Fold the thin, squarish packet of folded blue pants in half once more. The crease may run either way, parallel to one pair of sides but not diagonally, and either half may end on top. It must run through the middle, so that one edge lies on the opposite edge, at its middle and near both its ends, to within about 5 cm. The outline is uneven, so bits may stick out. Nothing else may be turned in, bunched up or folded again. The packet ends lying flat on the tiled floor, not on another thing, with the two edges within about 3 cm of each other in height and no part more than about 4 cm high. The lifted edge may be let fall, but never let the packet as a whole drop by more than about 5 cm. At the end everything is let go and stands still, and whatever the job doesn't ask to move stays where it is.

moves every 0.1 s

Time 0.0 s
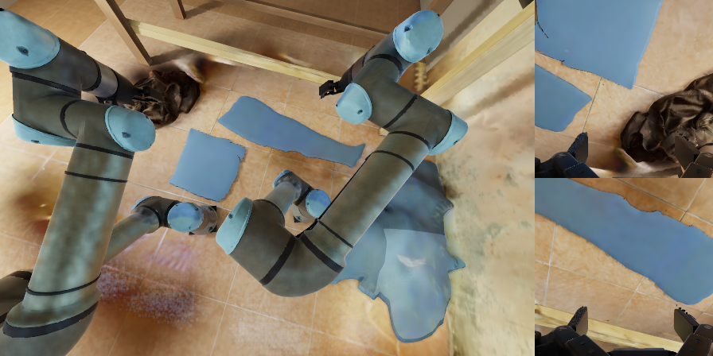C571 R568617375497587549401502488088 L403620359495588547401499490088

L509510507498501499500
L534539525494505498500
L570581541488510497500
L602621542483514497500
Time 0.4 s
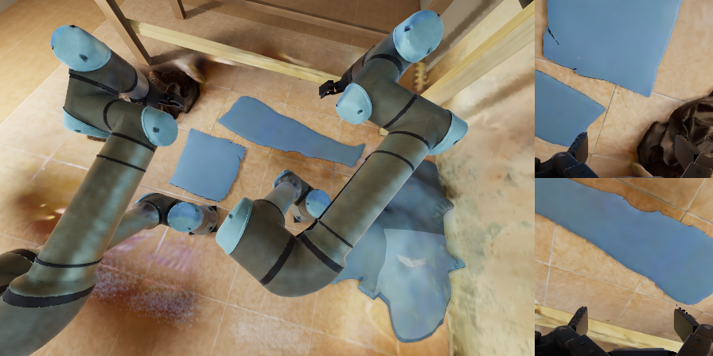C571 R568617375497587549401502488088 L419639368500592538400501498088

L573586523488509498500
L580599506486510499500
L588617485484511501500
L577605483485511501500
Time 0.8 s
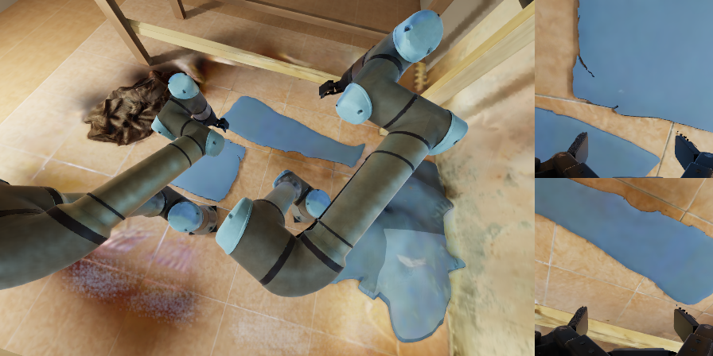C571 R568617375497587549401502488088 L451680370505598519401503512088

L561593466487509503500
L552590454487509504500
L554606439484511506500
L527563456490507504500
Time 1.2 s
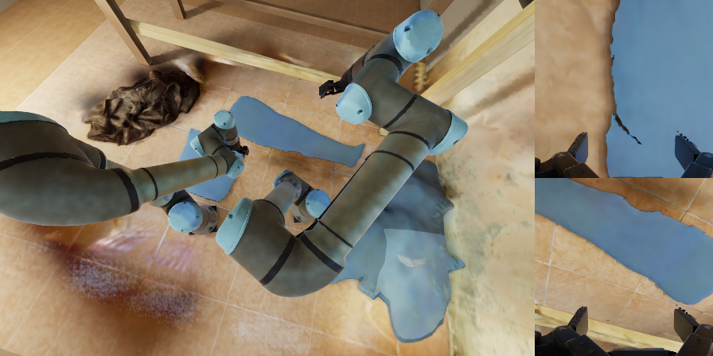C571 R568617375497587549401502488088 L469712353501600502403501523088

L510527479496503502500
L502506495
hold
hold
